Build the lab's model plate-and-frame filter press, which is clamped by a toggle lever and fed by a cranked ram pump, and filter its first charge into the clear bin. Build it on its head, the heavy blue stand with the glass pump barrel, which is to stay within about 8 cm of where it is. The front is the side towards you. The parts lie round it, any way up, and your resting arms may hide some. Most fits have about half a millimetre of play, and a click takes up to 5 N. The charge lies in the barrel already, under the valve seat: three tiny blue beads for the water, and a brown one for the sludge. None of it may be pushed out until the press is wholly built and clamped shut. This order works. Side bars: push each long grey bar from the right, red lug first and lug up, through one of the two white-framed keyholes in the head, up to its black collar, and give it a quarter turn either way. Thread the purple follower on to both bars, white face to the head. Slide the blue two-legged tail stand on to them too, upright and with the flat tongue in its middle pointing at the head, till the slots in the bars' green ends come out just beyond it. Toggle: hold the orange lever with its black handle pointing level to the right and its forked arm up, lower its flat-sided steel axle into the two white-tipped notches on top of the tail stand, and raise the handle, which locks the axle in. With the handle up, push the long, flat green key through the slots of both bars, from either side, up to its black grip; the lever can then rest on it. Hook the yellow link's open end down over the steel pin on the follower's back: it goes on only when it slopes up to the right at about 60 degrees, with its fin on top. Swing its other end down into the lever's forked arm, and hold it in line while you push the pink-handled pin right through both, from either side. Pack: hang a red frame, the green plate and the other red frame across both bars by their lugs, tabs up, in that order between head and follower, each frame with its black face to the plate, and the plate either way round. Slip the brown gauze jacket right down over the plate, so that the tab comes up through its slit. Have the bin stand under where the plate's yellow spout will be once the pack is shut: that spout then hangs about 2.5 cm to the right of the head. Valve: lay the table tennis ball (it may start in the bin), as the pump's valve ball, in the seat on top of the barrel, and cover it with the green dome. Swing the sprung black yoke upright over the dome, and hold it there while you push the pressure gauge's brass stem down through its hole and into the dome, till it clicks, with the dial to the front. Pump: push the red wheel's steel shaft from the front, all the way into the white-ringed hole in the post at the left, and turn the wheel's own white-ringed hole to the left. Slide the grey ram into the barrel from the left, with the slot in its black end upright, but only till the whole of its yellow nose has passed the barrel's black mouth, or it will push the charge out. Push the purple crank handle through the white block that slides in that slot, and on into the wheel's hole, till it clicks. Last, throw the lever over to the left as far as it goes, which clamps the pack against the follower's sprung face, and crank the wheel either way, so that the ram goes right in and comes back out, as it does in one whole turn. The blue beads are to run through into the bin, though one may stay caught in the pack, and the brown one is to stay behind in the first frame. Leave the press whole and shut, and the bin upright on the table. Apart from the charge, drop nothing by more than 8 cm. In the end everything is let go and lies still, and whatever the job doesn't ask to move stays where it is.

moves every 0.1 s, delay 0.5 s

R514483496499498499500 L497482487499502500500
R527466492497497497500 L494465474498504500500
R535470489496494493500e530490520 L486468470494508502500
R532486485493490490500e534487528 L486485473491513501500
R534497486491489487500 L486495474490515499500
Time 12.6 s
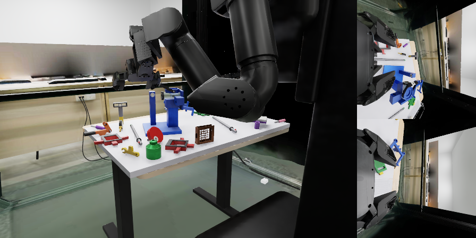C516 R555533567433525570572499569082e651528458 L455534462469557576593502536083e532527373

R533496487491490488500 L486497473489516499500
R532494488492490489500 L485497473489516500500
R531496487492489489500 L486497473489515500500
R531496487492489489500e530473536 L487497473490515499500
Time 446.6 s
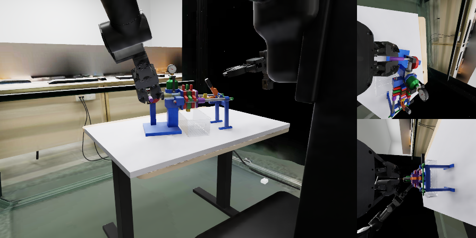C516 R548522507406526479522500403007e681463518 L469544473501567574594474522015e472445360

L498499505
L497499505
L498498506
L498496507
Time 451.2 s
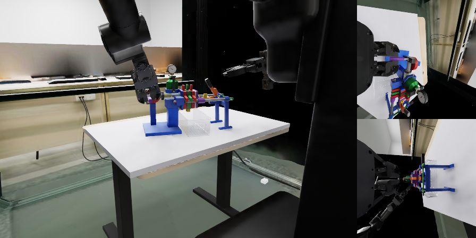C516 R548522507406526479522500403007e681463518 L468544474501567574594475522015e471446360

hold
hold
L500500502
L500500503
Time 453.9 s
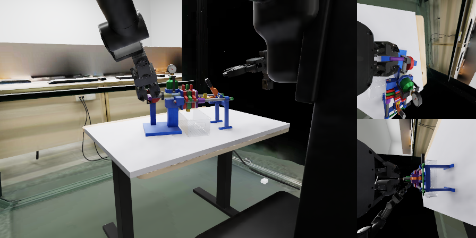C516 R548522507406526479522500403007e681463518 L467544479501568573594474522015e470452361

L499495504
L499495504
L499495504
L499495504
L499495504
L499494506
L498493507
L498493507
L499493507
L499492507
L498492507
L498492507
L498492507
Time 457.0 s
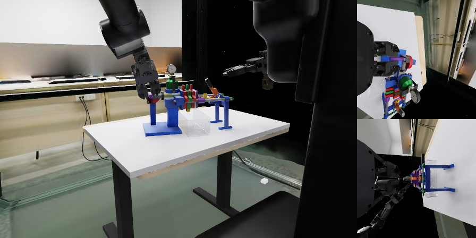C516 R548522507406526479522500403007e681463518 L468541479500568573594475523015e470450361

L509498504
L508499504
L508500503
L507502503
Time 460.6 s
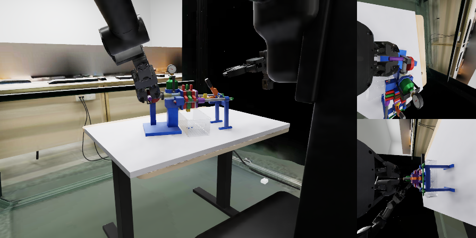C516 R548522507406526479522500403007e681463518 L467545480501567574594475522015e470453361

hold
R500500500500500500540 L501499500500500500517
R500500500500500500540 L500500500500500500517
R500500500500500500540 L500500500500500500513
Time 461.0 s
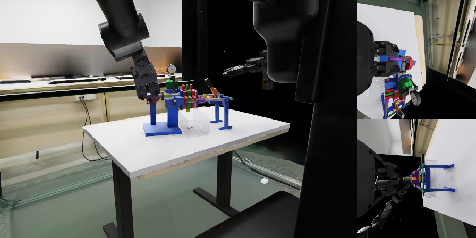C516 R548522507406526479522500403007e681463518 L467543480501567574594475522015e470452361

R500500500500500500540 L499500500500500500506
R500500500500500500538
R500500500500500500528
R500500500500500500515
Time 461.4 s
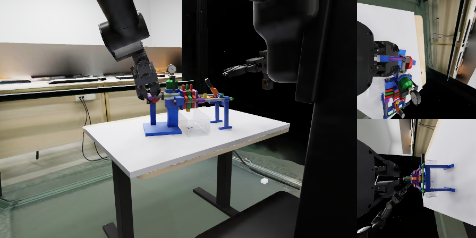C516 R548522507406526479522500403024e681463518 L467543480501567574594475522021e470451361

R500500500500500500506
hold
hold
hold
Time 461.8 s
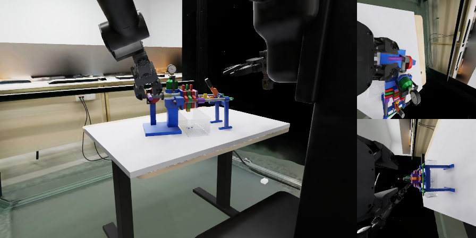C516 R548522507406526479522500403076e681463518 L467542480501567574594475522030e470451361

hold
L500490488
L500481479
L499481476
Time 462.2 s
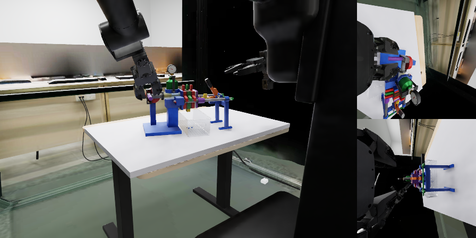C516 R548522507406526479522500403083e681463518 L467542480501567574594475522031e471450361

L500490484
L500492487500500500540
L501491487500500500540
L500491487500500500540
L501493490500500500526
L501495492499499500514
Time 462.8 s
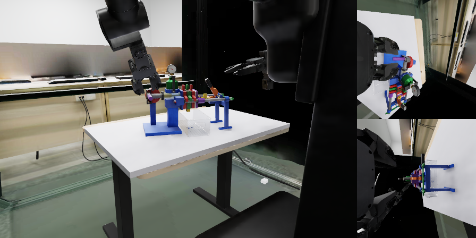C516 R548522507406526479522500403083e681463518 L467536473501567574594475522031e474439359

L501495493499499499506
L501496494
L500497494
L501497495
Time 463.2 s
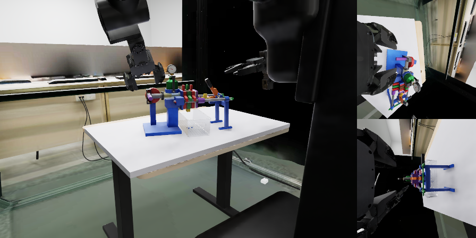C516 R548522507406526479522500403083e681463518 L467532469501567575594475521072e477432358

L501496495
L501497496
L501499498
hold
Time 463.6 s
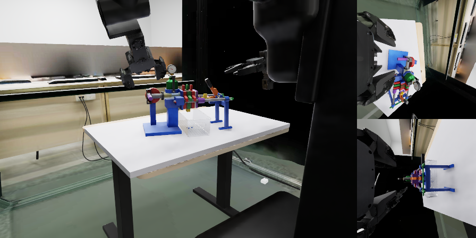C516 R548522507406526479522500403083e681463518 L467530466501567574594475522083e479428358

hold
hold
hold
hold
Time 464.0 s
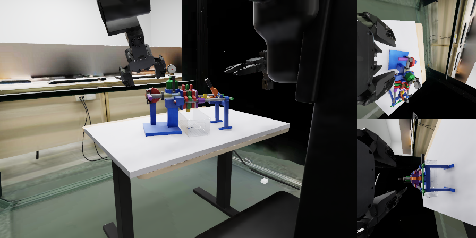C516 R548522507406526479522500403083e681463518 L467529465501567574594475522083e481426357

hold
hold
hold
hold
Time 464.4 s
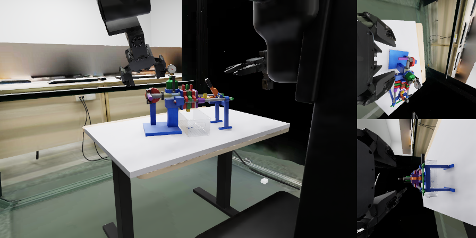C516 R548522507406526479522500403083e681463518 L467529465501567574594475522082e481426357

hold
hold
hold
hold
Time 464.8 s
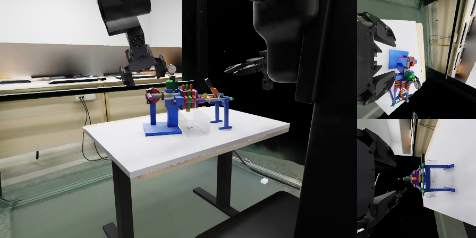C516 R548522507406526479522500403083e681463518 L467529465501567574594474522082e481426357

hold
hold
hold
hold
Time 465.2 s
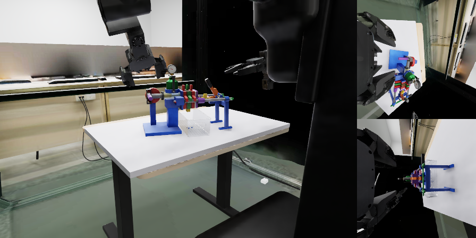C516 R548522507406526479522500403083e681463518 L467529465501567574594474522082e481426357

done
